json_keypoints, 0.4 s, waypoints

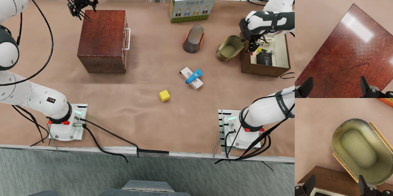R 443 -545 159, -3 1 -100, 99 10 -3, 82. L 488 382 331, 0 0 -100, 63 -77 0, 88. Camera -248 27 1080, 34 2 -94, 4 -100 0
{"right": {"points": [447.1, -546.3, 278.9, 392.3, -550.6, 160.6, 493.7, -540.1, 157.3]}, "left": {"points": [487.9, 382.3, 450.8, 521.9, 340.5, 330.7, 453.5, 424.0, 330.8]}}

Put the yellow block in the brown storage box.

{"right": {"points": [350.7, -393.1, 266.8, 300.9, -403.6, 146.7, 400.8, -382.5, 146.8]}, "left": {"points": [487.9, 382.5, 450.8, 522.1, 340.5, 330.8, 453.4, 424.3, 330.8]}}
